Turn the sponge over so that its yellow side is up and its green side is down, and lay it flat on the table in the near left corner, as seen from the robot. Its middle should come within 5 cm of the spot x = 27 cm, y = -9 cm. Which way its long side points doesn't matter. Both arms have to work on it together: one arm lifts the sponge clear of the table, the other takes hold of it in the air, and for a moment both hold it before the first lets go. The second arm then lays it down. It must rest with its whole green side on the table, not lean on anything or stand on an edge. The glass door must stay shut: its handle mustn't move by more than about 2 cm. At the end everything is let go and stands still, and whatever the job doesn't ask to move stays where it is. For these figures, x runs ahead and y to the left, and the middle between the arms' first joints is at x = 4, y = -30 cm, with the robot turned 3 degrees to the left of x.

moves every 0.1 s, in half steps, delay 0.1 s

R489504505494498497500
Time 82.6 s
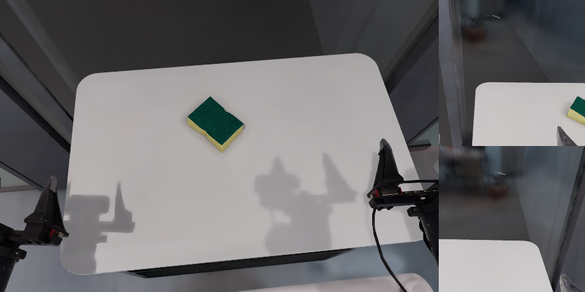C565 R574607303495509599600493506087 L433611289507512599599486495088

R477506507490494497500
R454508517483488492500
R435508525475484489500
R410518532463480486500
R395524538456476483500
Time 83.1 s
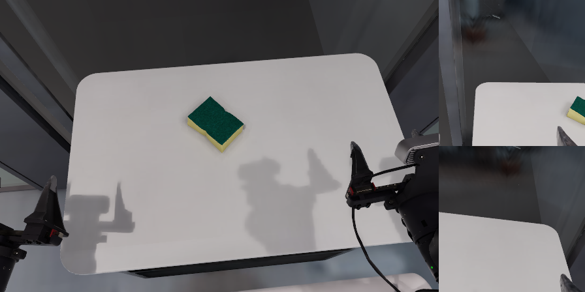C565 R562612307486529595597488519087 L433611289507512599599486495088

R388532541452474482500
R386540541450472482500
R383550537446470482500
R385554533444470479500
R390560531444468479500
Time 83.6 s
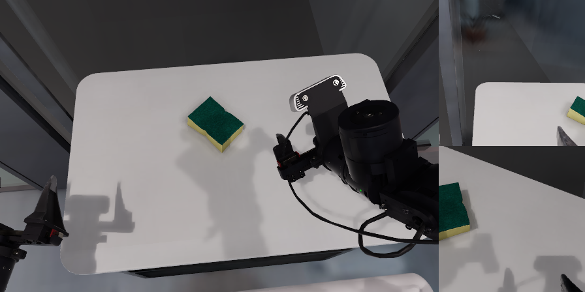C565 R535622318474568569587486546087 L433611289507512599599486495088

R396564528444468479500
R413562520450472480500
R428556514456476483500
R455540505467482486500
R474526499479486491500
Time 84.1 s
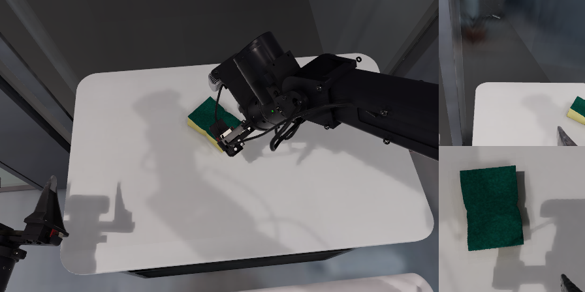C565 R511636326476593529573498568087 L433611289507512599599486495088

R489512495489492495500
R495504493494496497500
R499500494
R498498496
R498498496
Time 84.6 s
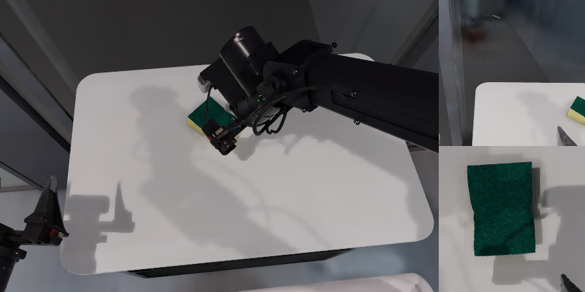C565 R510638326477594524572499570087 L433611289507512599599486495088

R500498496
R500500496
hold
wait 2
R497508508
R492518515500496500500
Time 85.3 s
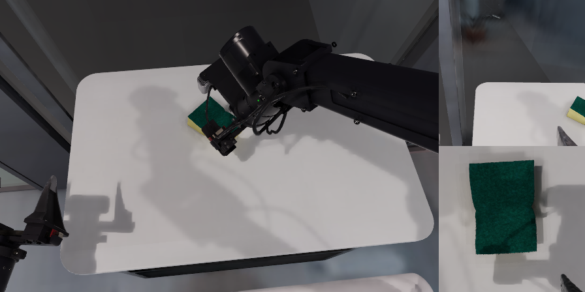C565 R510638326477595523571500570087 L433611289507512599599486495088

R485542522500494500500
R481560528502492502500
R479568528502492502500
R479564526504494502500
R481550522
